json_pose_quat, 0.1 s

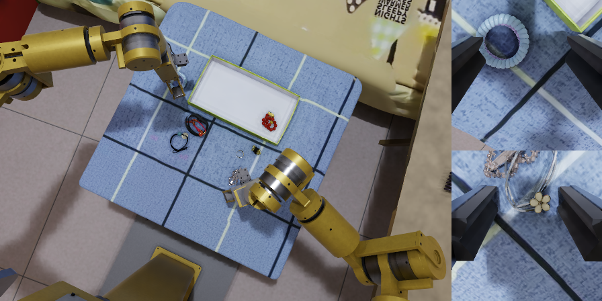R 366 -102 19, 7 9 -99, 73 -69 -1, 49. L 548 186 63, 4 -6 -100, -73 -68 1, 63. Camera 299 -74 1057, 13 6 -99, 42 -91 0
{"right": {"position": [0.366, -0.102, 0.019], "rotation": [0.026, -0.917, -0.395, -0.048], "gripper": 0.049}, "left": {"position": [0.548, 0.186, 0.063], "rotation": [0.020, 0.917, -0.397, 0.029], "gripper": 0.063}}

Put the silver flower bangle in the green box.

{"right": {"position": [0.366, -0.102, 0.016], "gripper": 0.018}, "left": {"position": [0.522, 0.159, 0.066], "rotation": [0.014, 0.977, -0.212, 0.025], "gripper": 0.073}}
